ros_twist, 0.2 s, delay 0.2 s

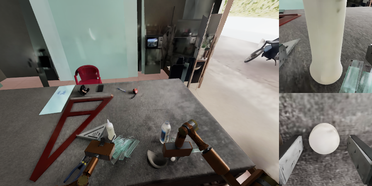R 471 -212 19, 0 0 -100, 7 -100 0, 42. L 585 227 78, 97 -17 -18, -17 -99 1, 76. Base. Camera 117 4 785, 82 1 -58, 1 -100 0

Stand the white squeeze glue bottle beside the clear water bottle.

right_twist: {linear: {x: -0.002, y: 0.000, z: 0.105}, angular: {x: 0.00, y: 0.00, z: 0.00}}
right_gripper: {position: 0.042}
left_twist: {linear: {x: 0.088, y: -0.016, z: -0.012}, angular: {x: 0.01, y: 0.00, z: -0.01}}
left_gripper: {position: 0.062}
cmd_vel: {linear: {x: 0.000, y: 0.000}, angular: {z: 0.00}}
